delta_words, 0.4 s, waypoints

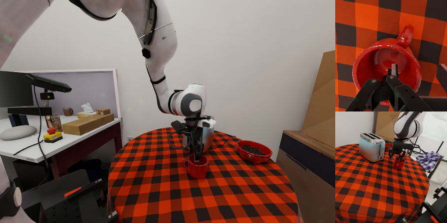R 125 358 511, -1 100 -7, -18 6 98, 60. Camera 422, 0 25 97, 100 1 0

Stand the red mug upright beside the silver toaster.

R right 2 near 3 cw 1 tipright 1 close 1
